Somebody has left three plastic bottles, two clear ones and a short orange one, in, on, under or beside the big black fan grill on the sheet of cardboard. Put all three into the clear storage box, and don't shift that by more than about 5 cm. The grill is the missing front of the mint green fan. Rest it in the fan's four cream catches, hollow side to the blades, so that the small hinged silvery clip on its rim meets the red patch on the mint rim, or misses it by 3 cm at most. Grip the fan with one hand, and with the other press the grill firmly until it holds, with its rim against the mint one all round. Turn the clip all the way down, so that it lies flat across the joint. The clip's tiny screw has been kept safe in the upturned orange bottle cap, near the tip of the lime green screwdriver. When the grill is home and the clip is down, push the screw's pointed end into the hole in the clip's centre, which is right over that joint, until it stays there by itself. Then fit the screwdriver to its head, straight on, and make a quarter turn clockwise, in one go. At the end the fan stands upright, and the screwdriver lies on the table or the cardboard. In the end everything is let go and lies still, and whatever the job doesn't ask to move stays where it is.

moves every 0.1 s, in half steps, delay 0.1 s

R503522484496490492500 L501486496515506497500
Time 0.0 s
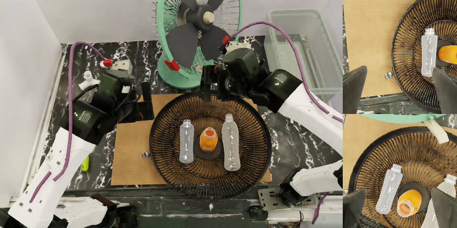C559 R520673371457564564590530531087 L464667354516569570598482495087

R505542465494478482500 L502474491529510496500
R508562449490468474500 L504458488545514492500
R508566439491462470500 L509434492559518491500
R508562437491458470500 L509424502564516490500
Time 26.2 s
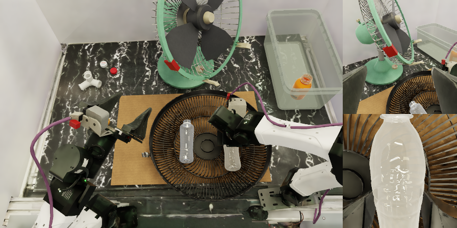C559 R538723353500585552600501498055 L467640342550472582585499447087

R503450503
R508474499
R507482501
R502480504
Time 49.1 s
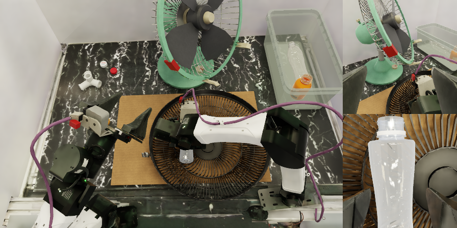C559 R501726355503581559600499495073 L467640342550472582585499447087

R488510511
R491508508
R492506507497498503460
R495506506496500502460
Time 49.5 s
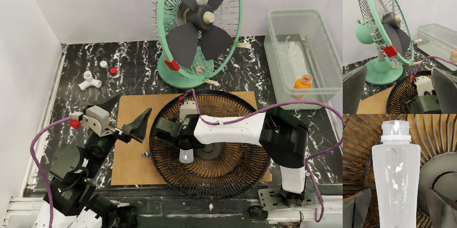C559 R500727355501580560600501496064 L467640342550472582585499447087

R496506505497500500460
R497506503497500500460
R497506500497500500460
R496506499497500500460
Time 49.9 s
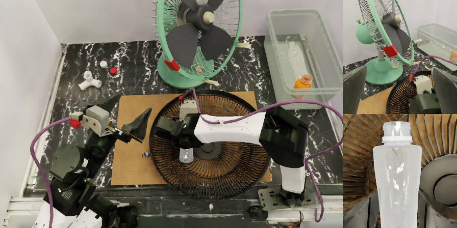C559 R500727356501580559600501497046 L467640342550472582585499447087

R496484499
R496462499
R497442500
R497424500
R500432500
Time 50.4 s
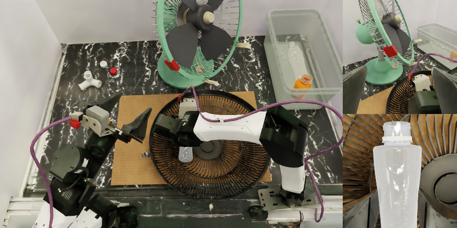C559 R499724356501582557600502496046 L467640342550472582585499447087

R504446498
R507460498
R506462499
R499462502505500504490
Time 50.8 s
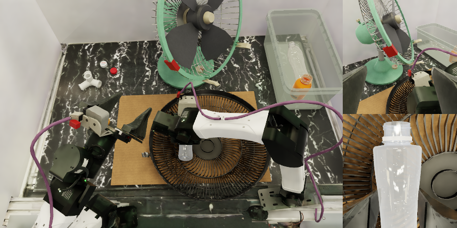C559 R500722356503583556600499496046 L467640342550472582585499447087

R497462503506500505490
R495466503506500505490
R497476503505500504490
R499490502
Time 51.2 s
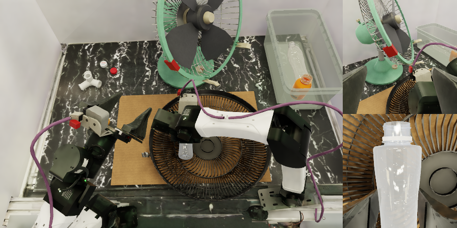C559 R499717356500582557600502496046 L467640342550472582585499447087

hold
R502506501
R500506503
R500506503
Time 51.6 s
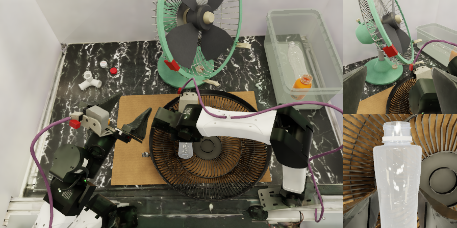C559 R500717356500582558600502496046 L467640342550472582585499447087

R500506503
R502506501
R502506501
R501506498
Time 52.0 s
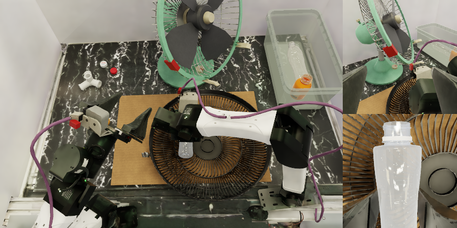C559 R500717356501581558600502496046 L467640342550472582585499447087

R501506498
R501506498
R500506500
R500506500
R500506500
R500504500
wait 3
R526490509
R554480516502498501490
R580472521
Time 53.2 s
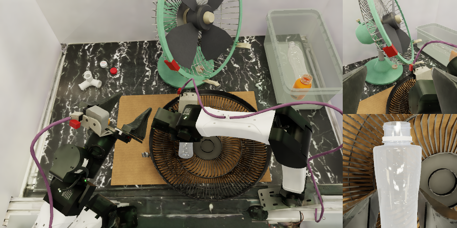C559 R501717357502581558600500496046 L467640342550472582585499447087

R570470518
R560460521503496505490
R557466518503492505490
R577474519500492503490
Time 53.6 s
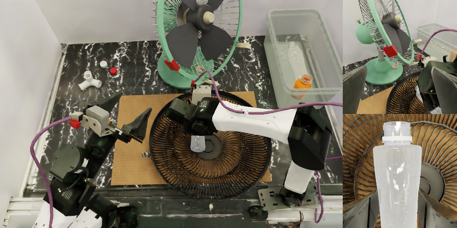C559 R512712361502580560600500496046 L467640342550472582585499447087

R563480515500494503490
R557472518501494506490
R554474516501490506490
R570476518499490504490
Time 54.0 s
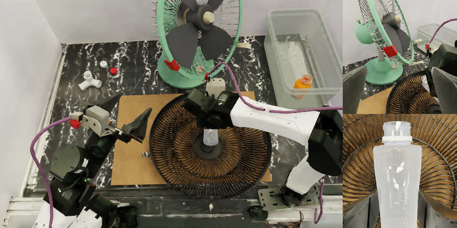C559 R523708365503579561600499496046 L467640342550472582585499447087

R556480514498492506490
R551474516499490507490
R549476516498488506490
R562478522499486504490
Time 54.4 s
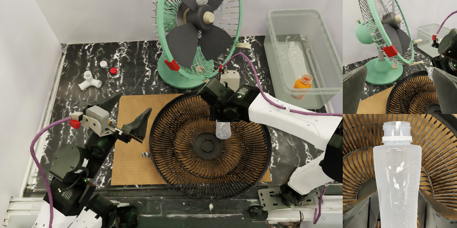C559 R533703368503579562600499496046 L467640342550472582585499447087

R549482516499490504490
R546478519501486506490
R541476523501484506490
R550472533499484507490
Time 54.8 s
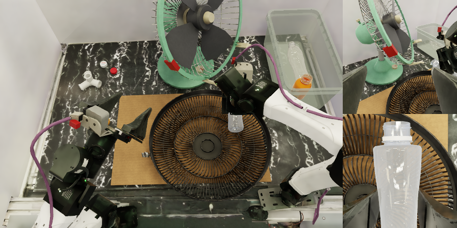C559 R543699373503579562600499497046 L467640342550472582585499447087

R539474529502488507490
R532468531504484508490
R527458537505482509490
R537446550508482512490
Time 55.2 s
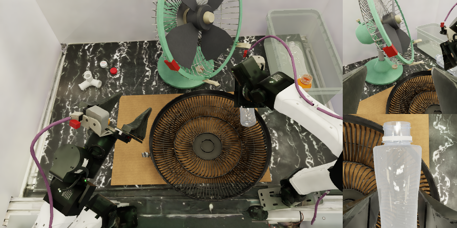C559 R553698377504581559600497498046 L467640342550472582585499447087

R525446546511486512490
R522446546511484512490
R521448548510482510490
R532442559510482510490
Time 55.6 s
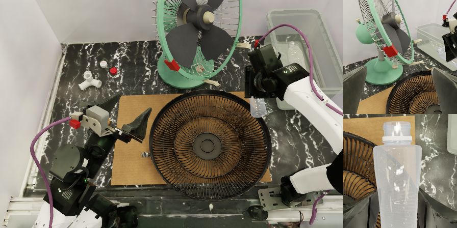C559 R560692383501579561600499500046 L467640342550472582585499447087

R526454547508486509490
R523462545505482507490
R523464545505480507490
R535454559507480508490
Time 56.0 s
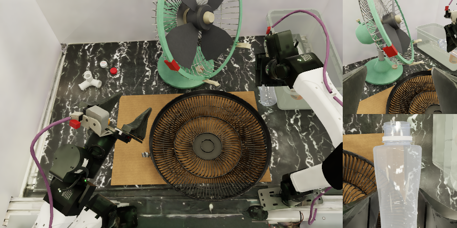C559 R567686390500578562600499501046 L467640342550472582585499447087

R528462548508484506490
R526464547508482506490
R523464547508480506490
R535458562509482508490
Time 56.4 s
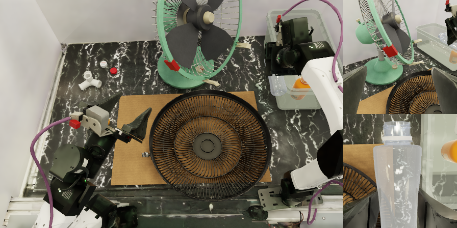C559 R575682397499578563600499503046 L467640342550472582585499447087

R528464551511486509490
R528470551512484507490
R528472551512480507490
R541466567514480509490
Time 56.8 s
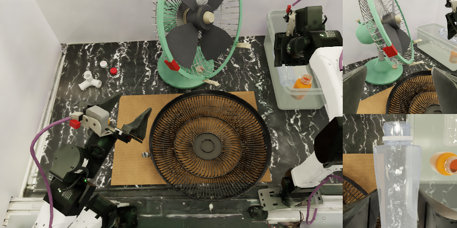C559 R583680405498577564600499505046 L467640342550472582585499447087

R532470556512484507490
R530476555512482507490
R527480553513480506490
R538478567515480507490
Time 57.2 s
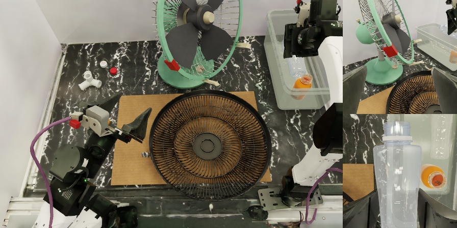C559 R591678412496576565600500507046 L467640342550472582585499447087

R531480554515484507490
R534484556516484505490
R532484556518482507490
R539476570521480506490
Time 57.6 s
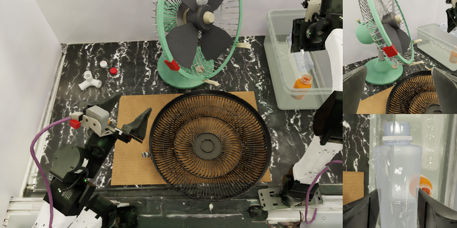C559 R599680419494575566600500509046 L467640342550472582585499447087

R535478562519484505490
R528480554519484505490
R515480545516482505490
R511472547519482505490
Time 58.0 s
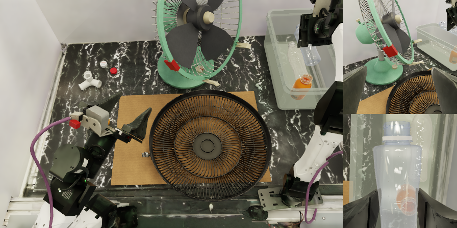C559 R607681426493574567599500511046 L467640342550472582585499447087

R513474544519484505490
R509482533515486507490
R504480529513486506490
R502476530516488505490
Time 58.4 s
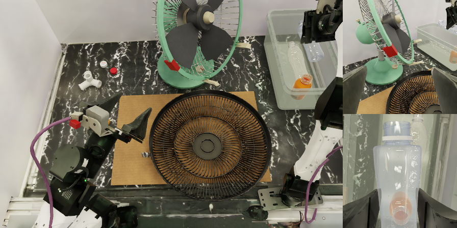C559 R611681430492572569599500512046 L467640342550472582585499447087

R501476527513488506490
R501478524513488506490
R504478527513488506490
R499482520513488506490
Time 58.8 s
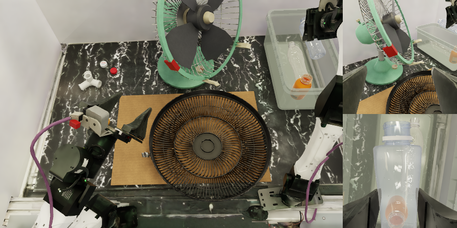C559 R613680432491571570599499513046 L467640342550472582585499447087

R495482516512488507490
R489480514513488506490
R489478514513490506490
R489478514512490504490
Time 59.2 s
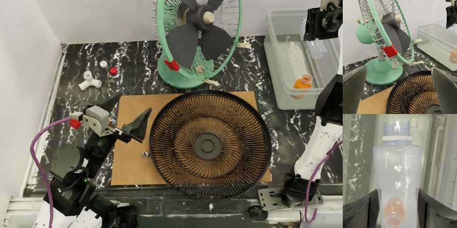C559 R614681433491571570599500513046 L467640342550472582585499447087

R489478514512490504490
R490480512512490504490
R493480512510492503490
R497482510509496502490
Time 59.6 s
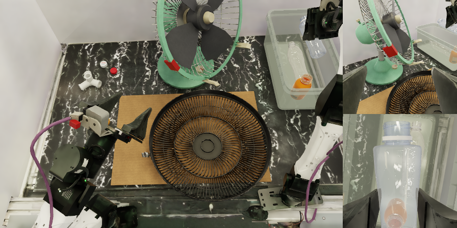C559 R612680434487569571599501517046 L467640342550472582585499447087

R498488506504498501490
R499490504
R500492503
hold
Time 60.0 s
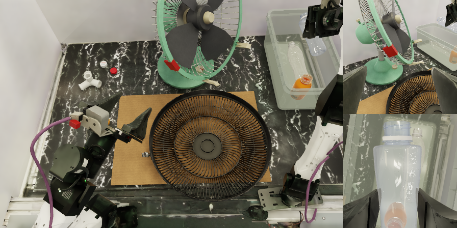C559 R612677435486566573598501518046 L467640342550472582585499447087

R500508497
R500512497
R500512497
R500512497
R501512496
